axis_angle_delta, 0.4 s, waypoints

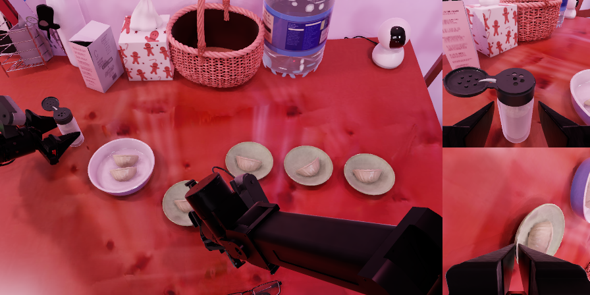R 351 63 25, 48 38 -79, 61 50 61, 4. L 551 375 46, 69 -64 -35, -68 -73 -1, 54. Camera 8 -18 708, 60 6 -79, 6 -100 -3

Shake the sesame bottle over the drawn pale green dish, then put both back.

right position: 1.0 0.0 0.1; rotation: -0.49 0.85 0.19 0.4; gripper: 0.0
left position: -1.1 0.4 -0.2; rotation: -0.62 0.72 -0.30 1.6; gripper: 5.8
